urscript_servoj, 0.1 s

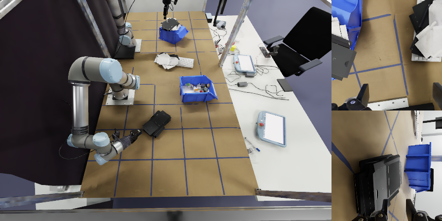R joints -7 -56 95 -65 -56 105, 230 -787 108, 64 67 -38, 26 27 93, 28. L joints -88 -84 -91 -100 92 12, 431 261 369, -9 3 -100, -17 -99 -2, 87. Camera 421 -1131 1018, 0 49 -87, 100 -1 -1
servoj([-0.1201, -0.9836, 1.6608, -1.1312, -0.9811, 1.8353]) # right
rq_move(174) # right
servoj([-1.5443, -1.4744, -1.5903, -1.7390, 1.6075, 0.2066]) # left
rq_move(2) # left

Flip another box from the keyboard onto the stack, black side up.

servoj([-0.1195, -0.9850, 1.6606, -1.1270, -0.9807, 1.8350]) # right
rq_move(173) # right
